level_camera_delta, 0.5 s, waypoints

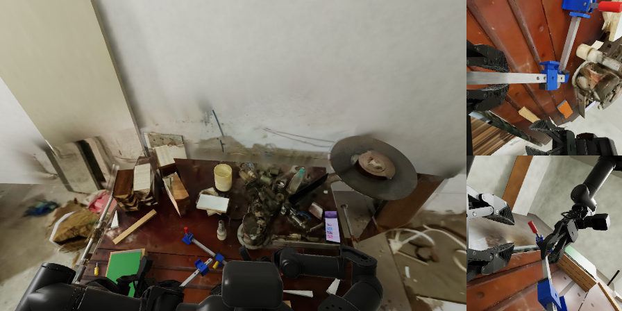R -78 1080 233, -91 26 -31, 1 78 63, 34. L -210 1140 280, 76 61 22, 59 -52 -62, 20. Camera 1226, 1 74 68, 100 -1 0

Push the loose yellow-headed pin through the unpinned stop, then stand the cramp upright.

R475515509565483511499 L500500500500500500480
